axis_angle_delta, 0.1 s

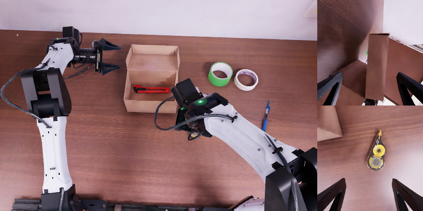R 278 -114 103, 25 -5 -97, -18 -98 0, 67. L 560 181 86, 24 -92 -30, 45 -17 88, 79. Camera -4 -18 802, 45 3 -89, 5 -100 0

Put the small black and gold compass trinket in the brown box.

right position: -0.6 -0.8 0.0; rotation: -0.05 -0.37 -0.93 6.5; gripper: 6.8
left position: 0.0 0.0 0.0; rotation: 0.64 0.62 -0.45 0.2; gripper: 8.0
